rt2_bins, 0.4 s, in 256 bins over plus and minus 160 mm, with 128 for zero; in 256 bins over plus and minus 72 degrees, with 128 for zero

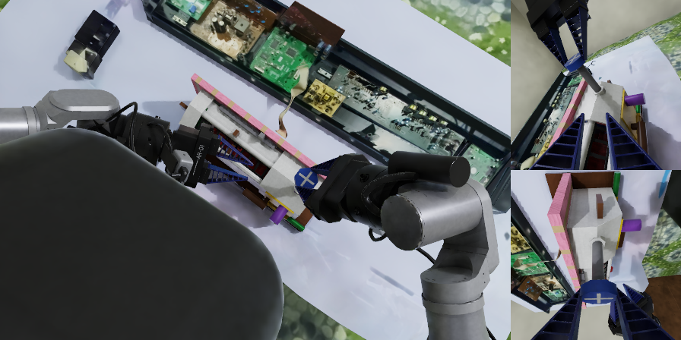R 296 -84 230, -1 46 -89, -100 7 5, 40. L 256 22 191, 27 -95 -17, -87 -16 -47, 28. Camera 145 -71 989, 15 10 -98, 54 -84 0

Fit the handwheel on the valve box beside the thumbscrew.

0 124 128 126 128 124 128 255 128 128 128 128 128 128 186
